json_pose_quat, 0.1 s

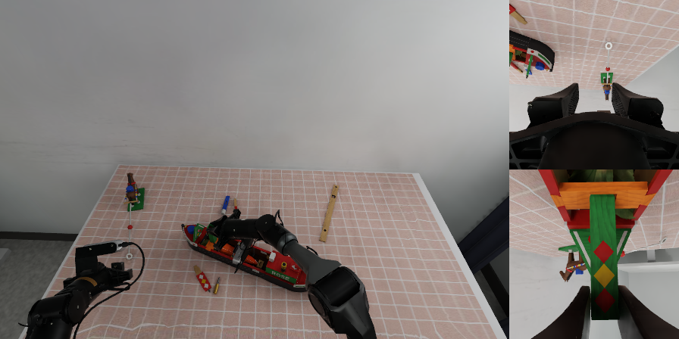R 435 119 129, 31 81 -51, -93 36 0, 18. L 254 342 219, 68 12 -73, -18 98 0, 42. Camera -43 -37 890, 70 2 -71, 3 -100 0
{"right": {"position": [0.435, 0.119, 0.129], "rotation": [0.410, -0.493, 0.714, 0.282], "gripper": 0.018}, "left": {"position": [0.254, 0.342, 0.219], "rotation": [0.369, -0.086, 0.925, 0.032], "gripper": 0.042}}

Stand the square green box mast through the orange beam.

{"right": {"position": [0.435, 0.119, 0.122], "rotation": [0.408, -0.492, 0.716, 0.281], "gripper": 0.000}, "left": {"gripper": 0.043}}
